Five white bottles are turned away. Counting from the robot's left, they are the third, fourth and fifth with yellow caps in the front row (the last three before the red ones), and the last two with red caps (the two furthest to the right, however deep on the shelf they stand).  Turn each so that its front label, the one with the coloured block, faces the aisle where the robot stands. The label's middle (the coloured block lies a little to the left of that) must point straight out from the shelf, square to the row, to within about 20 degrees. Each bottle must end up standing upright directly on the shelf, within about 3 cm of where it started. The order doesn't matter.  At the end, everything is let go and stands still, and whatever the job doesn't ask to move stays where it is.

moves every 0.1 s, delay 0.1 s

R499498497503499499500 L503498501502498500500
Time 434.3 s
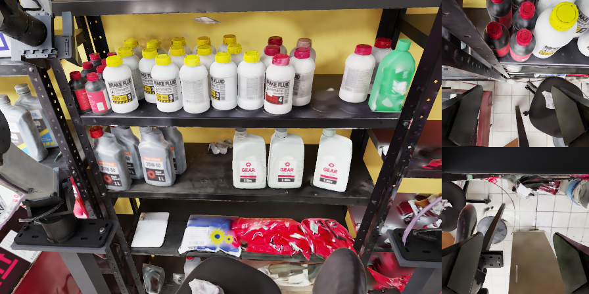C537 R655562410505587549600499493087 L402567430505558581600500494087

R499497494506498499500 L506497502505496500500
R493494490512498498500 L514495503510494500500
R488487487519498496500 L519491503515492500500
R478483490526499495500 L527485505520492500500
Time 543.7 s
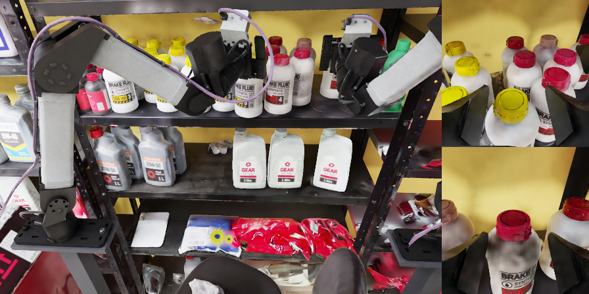C537 R583577463519475595598496479075 L519572445550481584586501449064

R506485496504491502493 L506515494497524504500
R507484497504494503495 L503513496497516504500
R510483498503498503500 L501512498496509503500
R511483499503500502500 L499512500496504503500
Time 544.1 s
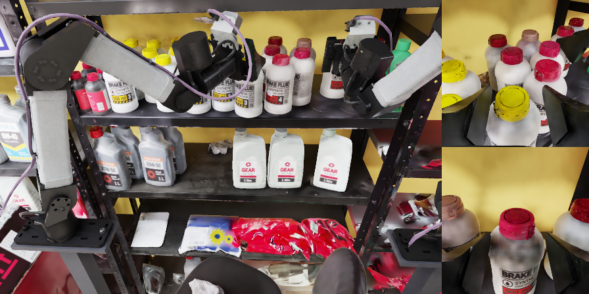C537 R582578463512475596599497486068 L519573444565481574575502434064

R511483499503501502500 L498512501496501503500
R511482498504501502500 L497512502497500504500
R512482498504501502500 L497511502497499503500
R512482498504501502500 L497511502497499503500
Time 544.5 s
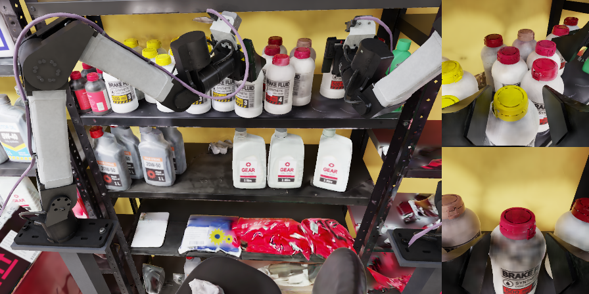C537 R582578463512476596599496487068 L519573444566482572574502433064

R512482498504501502500 L497511502497499503500
R511483498503502502500 L497510502497499503500
R509486498503502502500 L497508502497499503500
R504492498 L498506501498499502500
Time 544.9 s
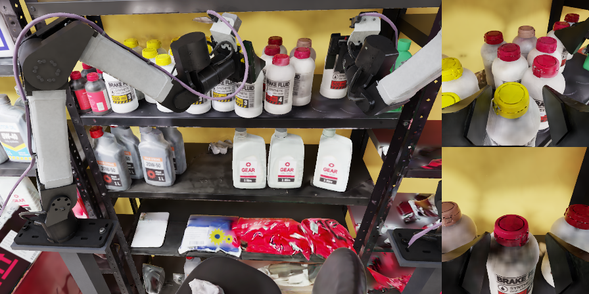C537 R585574463513473596599498486068 L519575444567484573574502433064

L499503501
L499502501
hold
hold
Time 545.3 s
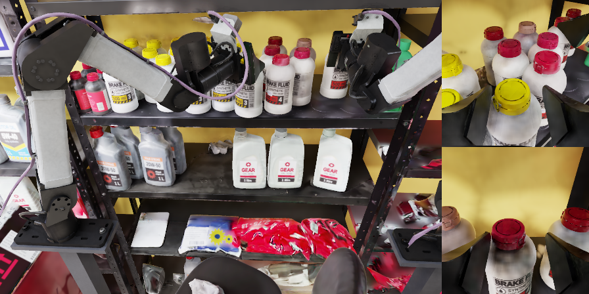C537 R585574463513473596599498486068 L519576444567486573574503433064

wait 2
R495497505500500500495
R491496510500501500495 L498500502
R489495513 L497500503
R489495514501500500500 L496499503
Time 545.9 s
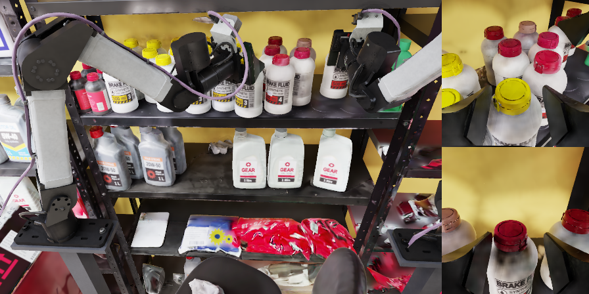C537 R585572464513473595599499486064 L518576445566486573574503433064

R491501512 L498499502
R491503511 L499498500
R492503509500500499466 L500497499500501499466
R492502508500500499466 L501497499500501499466
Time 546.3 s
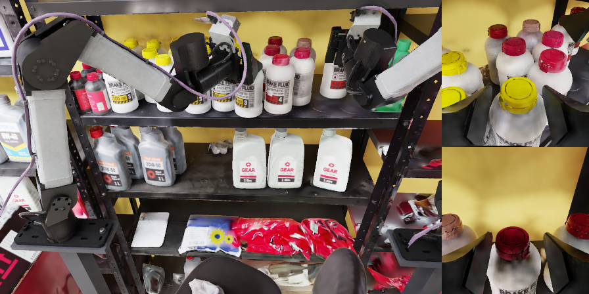C537 R584572465513473595599500486051 L517577446566486574575502434051

R494503506500500499479 L501497499500501499479
R494503506500500498483 L500497500501500499483
R494503506500500498483 L500497500501500499483
R494503506500500499483 L500497500501500499483
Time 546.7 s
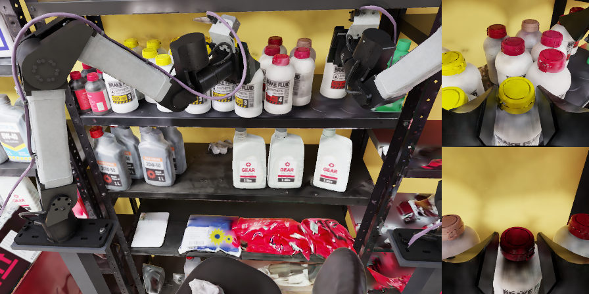C537 R583572466513473595599500486047 L517577445566486574574502433047

R495497504502500500490 L500490499502500497490
R496491502505499501490 L499482499503500495490
R501478495509502503490 L498468498505496492490
R505465488513505504490 L496453498507492489490
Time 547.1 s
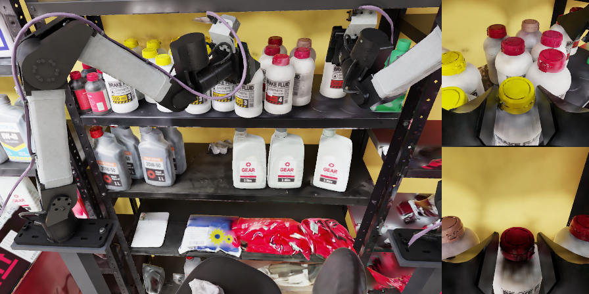C537 R583572466515473595599499485047 L517577445566486574575502433047

R511458479515511505490 L495442496507486487490
R516452472517515506490 L494432496508480484490
R522453466517520506490 L495431497508476484490
R529455462516524506490 L496430499508473483490
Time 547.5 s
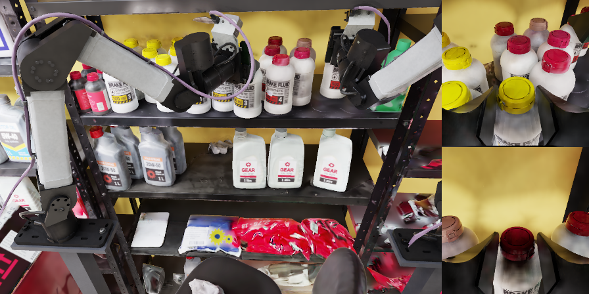C537 R583572464522473594597500477047 L517576444555488582583502444047

R532458463514525505490 L497435501508472483490
R534461464513525505490 L498448503507471485490
R535464468512524504490 L500464505505472488490
R535466472511522504490 L501473506504473490490
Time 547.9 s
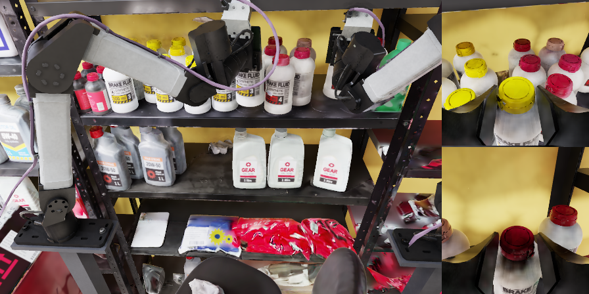C537 R586572460536472589592500462048 L517568445532485594595502468047

R531476477508518503490 L502471510505478489490
R527487483505514502490 L504466513506482488490
R522495486502512501490 L504464516507487486490
R519503488500510500490 L505465518508490485490
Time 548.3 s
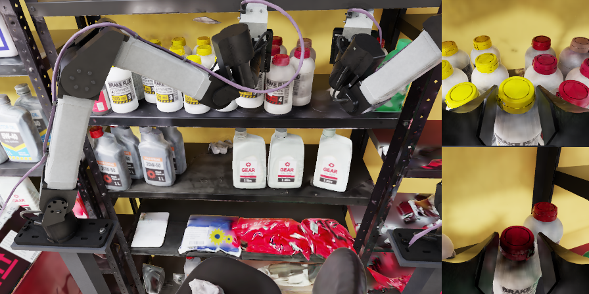C537 R590572458545472585588499453048 L518569449512486598599504489047

R518500489499508500521 L505483515506494489490
R517496491499506499521 L506501513504496494490
R514496492499505499517 L506500509504498494490
R511495489500503499500 L508504505503499497490
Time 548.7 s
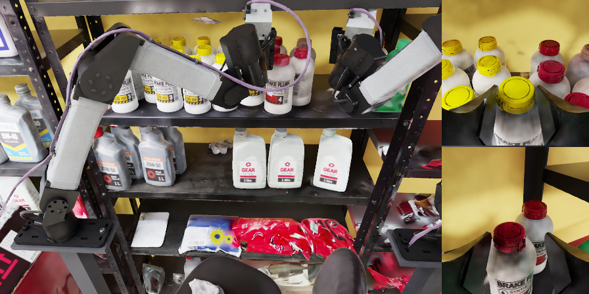C537 R592572457549473583586499448068 L518574453506486599600505495047

R510495486501503500500 L507506503502499499490
R506497480 L505496502503500498515
R503499475501501500500 L503489502503500497515
R498500471500499500500 L502488497502500497515
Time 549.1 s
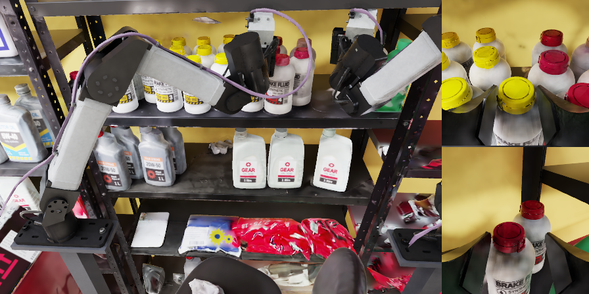C537 R592572455550472582585499448068 L518575453505486599600505496061

R492502471499497500500 L501491492500499499500
R486502472498495501500 L497494482498500500508
R481503473497492500500 L492495474497500500506
R481506470494488500500 L488500466494503501500
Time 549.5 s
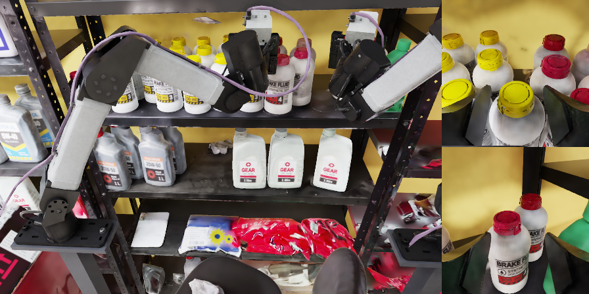C537 R587572447547473584588500452068 L516574452503486599600503497069

R482510468492485499500 L489506461491506503500
R486513465490483498500 L487511462489507504500
R486517464488480497500 L485513464488508505500
R487522464486477496500 L483515465488508506500
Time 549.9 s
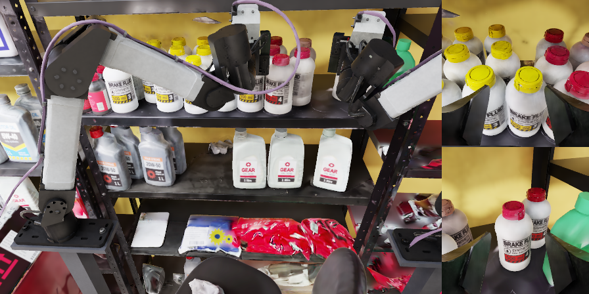C537 R583570436536478591593500463068 L510571440509493599600500491069

R487524465485475495500 L482517465489508507500
R488528466485473495500 L482519464489509508500
R487533468484472494500 L483521463489510509500
R487536478485478493500 L491520473491508508500
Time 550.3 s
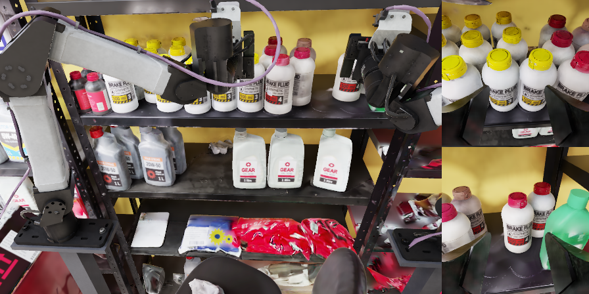C537 R584567425517483597599500483068 L501571430515502599599500485069

R488535481486479494500 L493519475492508508500
R491536482486480494500 L494520477492507508500
R495531481488482495500 L494521478493507509500
R499524482491485497500 L494515479494507507500
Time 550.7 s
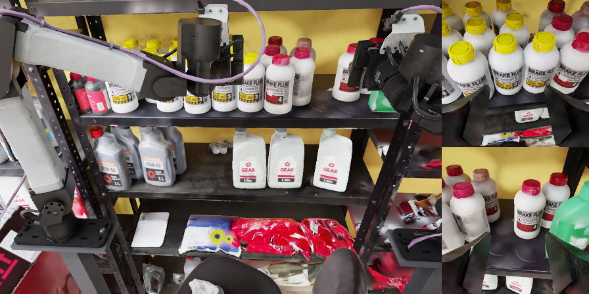C537 R582569419500488599600498500068 L497572424520508598598501480069

R497525485492486497500 L495513482495506506500
R497526487492488497500 L496513483495505506500
R497524490493490498500 L499513486496504506500
R498521493494493498500 L500513490497504506500
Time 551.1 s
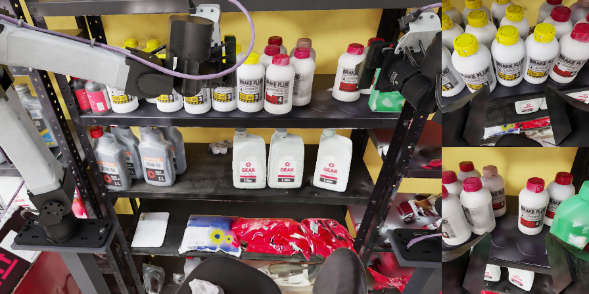C537 R583568415491490599600498509068 L495571420523511597597500476069

R499519495495495499500 L501512493498503506500
R501516496497497500500 L501510494498503505500
R503512496 L502508495498503504500
R503511496499498501500 L501507495499503504500
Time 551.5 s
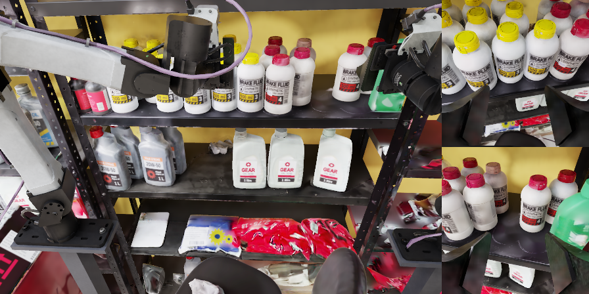C537 R584568415490490599599498510068 L494572420524512596597500475069

R502513497 L502508496499503504500
R500515497498498500500 L502509496499502505500
R499516498497498500500 L503509497499502505500
R499516498497498500500 L503509497499502505500
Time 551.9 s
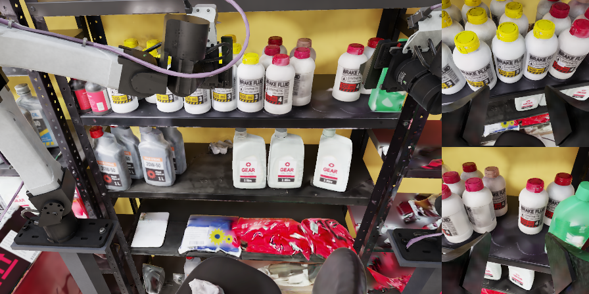C537 R585567414490489599600499510068 L494571420525512596597500475069

R499515498497498500500 L503509497499502505500
R499515498497498500500 L503509497499502504500
R499514499497498499500 L502508497499501504500
R499509499 L502507498499501503500
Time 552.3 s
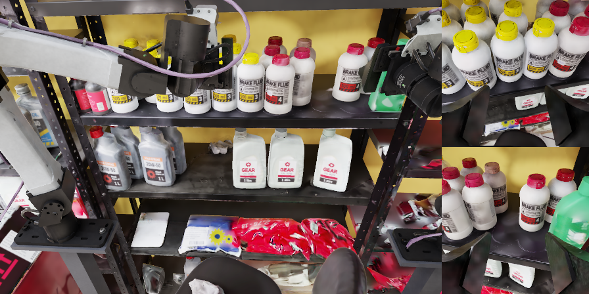C537 R584571414489491599599499511068 L494572419526513596596501474069

R499504499 L502505498
L502504499
L502503500
L502502500
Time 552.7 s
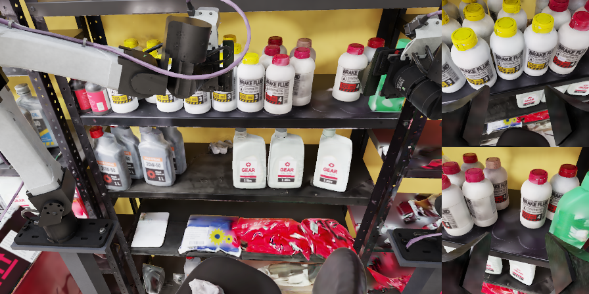C537 R584571414488492599599499512068 L494573419527514595596503473069

L502502501
L502502501
hold
hold
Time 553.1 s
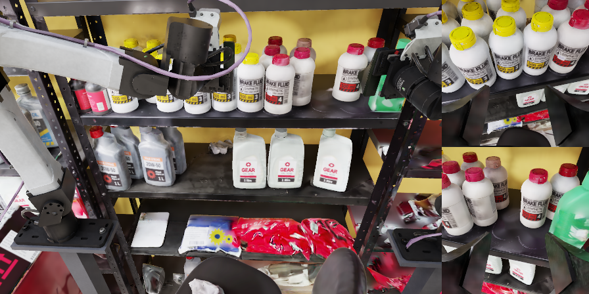C537 R584572414488492599599499512068 L495574419527514595596504473069

hold
hold
hold
hold
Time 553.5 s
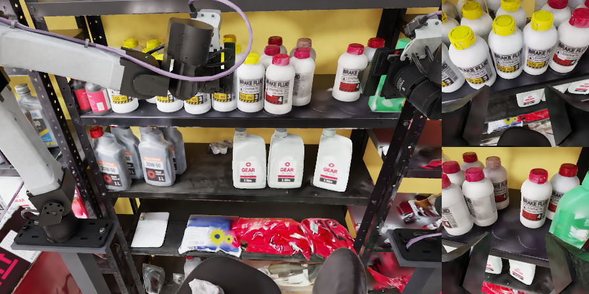C537 R584572414488492599599499512068 L495574419527514595596504473069

hold
hold
hold
hold
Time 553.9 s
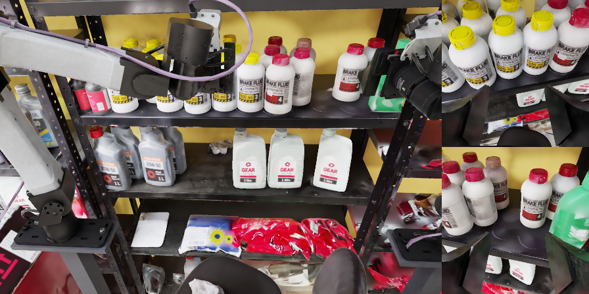C537 R584572414488492599599499512068 L495574419527514595596504473069

hold
hold
hold
hold
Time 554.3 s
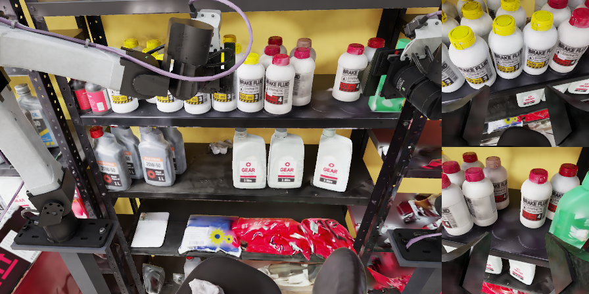C537 R584572414488492599599499512068 L495574419527514595596504473069

done
